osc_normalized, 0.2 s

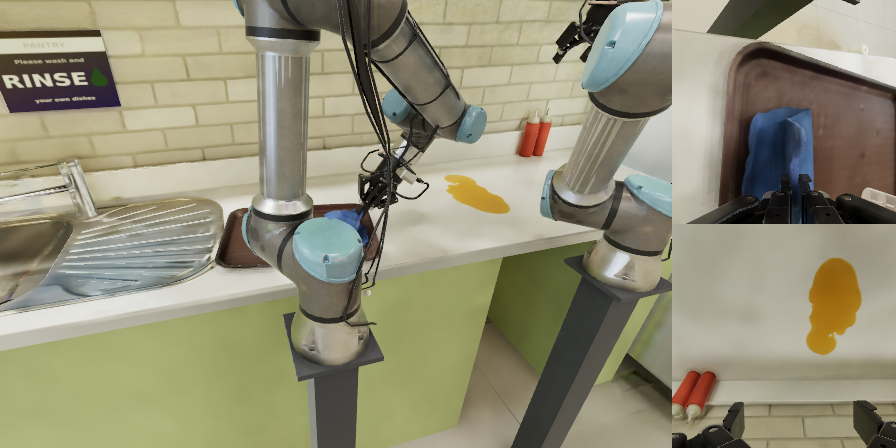R 375 -415 425, 49 1 -87, -2 100 0, 88. L 326 183 80, 4 58 -81, 9 81 58, 9. Camera -511 495 560, 83 -24 -50, -28 -96 0

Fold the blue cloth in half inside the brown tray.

[0.000, 0.000, 0.000, 0.000, 0.000, 0.000, -1.00, -0.004, -0.011, -0.030, 0.022, -0.001, -0.004, 1.00]
